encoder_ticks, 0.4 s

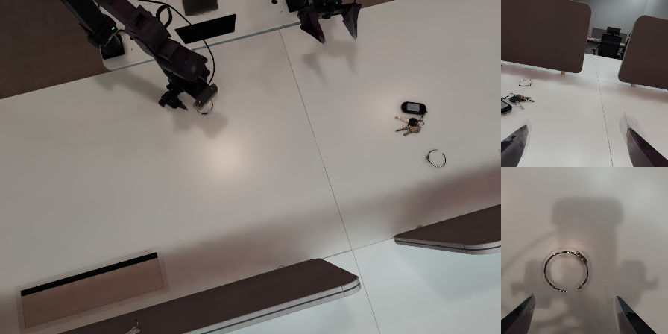R joints 41 90 61 -43 5 7, 259 -93 57, 23 14 -96, 56 -83 2, 70. L joints 2 2 0 5 0 -9, 248 308 160, 100 2 0, 3 -98 18, 88. Camera 637 -35 829, -18 5 -98, 27 96 0
2517,3069,2740,1556,2103,2122,70,2070,2074,2050,2101,2051,1943,88

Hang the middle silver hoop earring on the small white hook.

2520,3129,2792,1508,2082,2107,70,2070,2074,2050,2101,2051,1943,88
